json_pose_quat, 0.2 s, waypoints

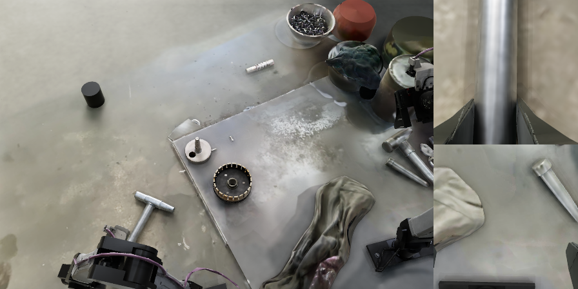R 279 -373 307, 46 2 -89, 1 -100 -2, 87. L 220 493 8, 71 -52 -48, -59 -81 0, 25. Camera -193 311 1219, 50 -13 -86, -24 -97 0
{"right": {"position": [0.279, -0.373, 0.307], "rotation": [0.009, -0.971, -0.004, -0.239], "gripper": 0.087}, "left": {"position": [0.220, 0.493, 0.008], "rotation": [0.158, 0.818, -0.265, 0.485], "gripper": 0.025}}

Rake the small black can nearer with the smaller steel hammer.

{"left": {"position": [0.249, 0.490, 0.015], "rotation": [0.143, 0.831, -0.232, 0.484], "gripper": 0.000}}
